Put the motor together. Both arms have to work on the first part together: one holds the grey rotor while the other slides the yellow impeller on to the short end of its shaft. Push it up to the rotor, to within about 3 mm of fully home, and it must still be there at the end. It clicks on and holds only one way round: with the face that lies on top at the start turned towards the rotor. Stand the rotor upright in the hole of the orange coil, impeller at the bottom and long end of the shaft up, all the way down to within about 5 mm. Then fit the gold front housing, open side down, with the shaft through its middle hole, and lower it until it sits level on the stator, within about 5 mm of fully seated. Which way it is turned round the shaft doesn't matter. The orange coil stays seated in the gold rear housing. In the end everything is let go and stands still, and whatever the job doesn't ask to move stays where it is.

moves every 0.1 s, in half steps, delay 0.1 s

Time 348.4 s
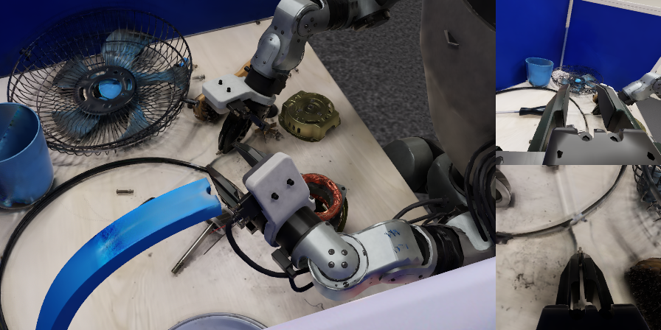C549 R494667405452579462439502580002e547625446 L494618360436491576575476561035e565636340

R496498501499500502514
R494498500499500502510
R493498504
R492498506
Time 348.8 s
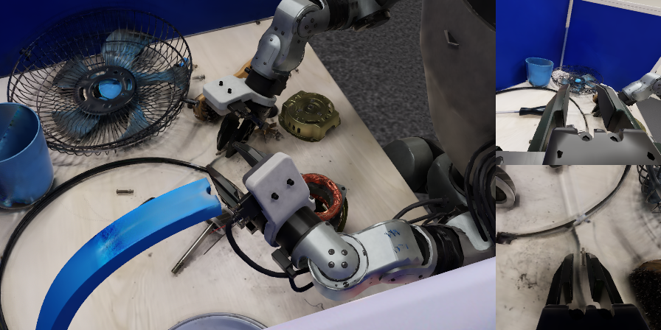C549 R494667404452578460439503579015e547625446 L494618360436491576575476561035e565636340

R492498506
R492498506
R493480504
R492462506
R493452481494494490505
R488444445482486481505
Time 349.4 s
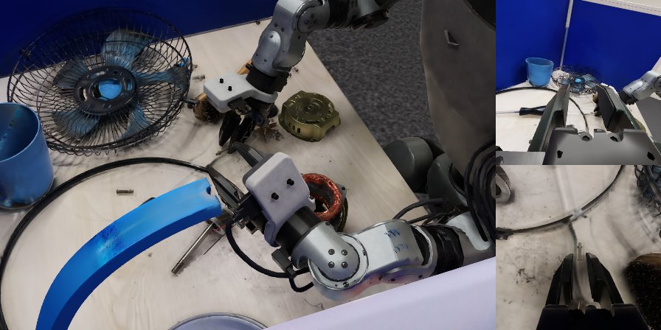C549 R495664405455581462438503579017e544624445 L494618360436491576575476561035e565636340

R494458432481482470500
R506474431481482464500e430472467
R513480431481484464500e438470469
R516482434482486466500
